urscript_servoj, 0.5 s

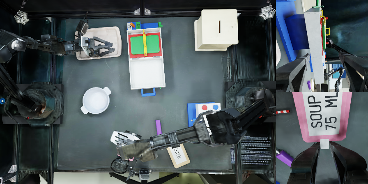R joints 16 48 -36 -1 81 -50, -148 50 34, 4 -6 -100, 38 92 -4, 15. L joints 64 28 49 61 -84 -100, 238 136 108, 6 -100 -1, 0 -1 100, 53. Camera -9 5 871, 7 2 -100, -1 -100 -2
servoj([0.2869, 0.8323, -0.6297, -0.0237, 1.4197, -0.8739]) # right
rq_move(193) # right
servoj([1.1111, 0.4966, 0.8581, 1.0607, -1.4636, -1.7465]) # left
rq_move(40) # left

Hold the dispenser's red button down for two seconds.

servoj([0.2767, 0.8554, -0.6734, -0.0040, 1.3935, -0.9100]) # right
rq_move(255) # right
servoj([1.1175, 0.4920, 0.8613, 1.0507, -1.4699, -1.7368]) # left
rq_move(38) # left
